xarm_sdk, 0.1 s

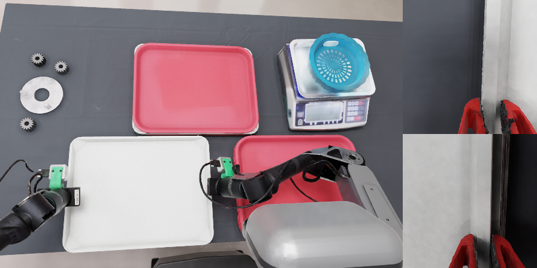R 267 48 71, 15 33 -93, -2 -94 -34, 7. L 277 485 71, 28 0 -96, -2 -100 -1, 10. Camera 183 206 1010, 27 -14 -95, -7 -99 13
right.set_servo_cartesian([266.6, 47.8, 70.5, -159.9, -7.4, -4.2])
right.set_gripper_position(65)
left.set_servo_cartesian([276.6, 485.2, 70.6, -179.5, -16.2, -1.4])
left.set_gripper_position(87)

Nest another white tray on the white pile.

right.set_servo_cartesian([264.6, 48.6, 65.6, -159.9, -7.3, -4.2])
right.set_gripper_position(0)
left.set_servo_cartesian([275.6, 484.4, 66.3, -179.8, -16.2, -1.2])
left.set_gripper_position(0)
